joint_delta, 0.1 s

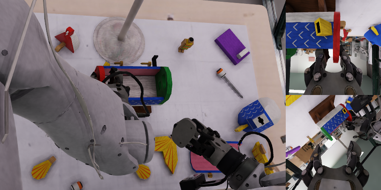R joints -29 -37 -44 -112 -164 -6 57, 272 -100 165, 73 57 -38, -22 72 66, 90. L joints 5 -84 51 -96 95 -37 -61, 391 74 125, 70 -2 -71, 1 100 -2, 28. Camera 147 199 852, 26 -28 -92, -8 -96 27

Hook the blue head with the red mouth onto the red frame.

R500500500500500500500501 L491511491459479488466501
